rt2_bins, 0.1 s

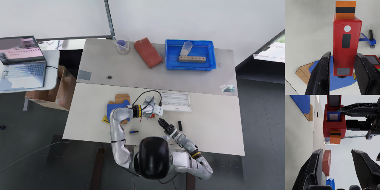R 215 -63 115, 68 73 -2, 9 -6 99, 37. L 252 25 131, -10 9 -99, -97 21 11, 26. Camera 43 50 1084, 32 0 -95, 3 -100 1

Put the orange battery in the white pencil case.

0 128 128 128 128 128 128 141 128 128 128 128 128 128 255
